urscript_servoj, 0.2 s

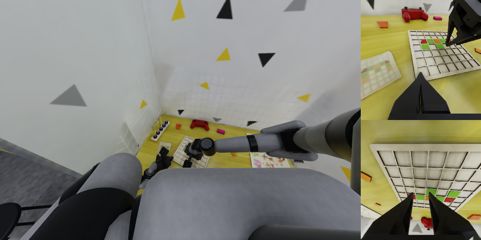R joints -40 31 -90 -106 -61 23 -75, 350 -35 41, 12 -19 -97, 50 86 -10, 34. L joints 33 63 -18 -123 24 -2 -12, 339 115 21, 59 -64 -49, -67 -73 14, 0. Torso joints 678. Base. Camera 63 61 664, 69 0 -72, 0 -100 0
servoj([-0.7041, 0.5492, -1.5667, -1.8492, -1.0584, 0.4045, -1.3121]) # right
rq_move(157) # right
servoj([0.5839, 1.1032, -0.3087, -2.1493, 0.4258, -0.0411, -0.2076]) # left
rq_move(255) # left
set_torso([0.678])
set_base([0.000, 0.000, 0.0000])

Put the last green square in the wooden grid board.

servoj([-0.7081, 0.6388, -1.5927, -1.9236, -1.0493, 0.4200, -1.2663]) # right
rq_move(153) # right
servoj([0.5812, 1.1085, -0.3125, -2.1548, 0.4293, -0.0276, -0.2091]) # left
set_base([0.000, 0.000, -0.0003])
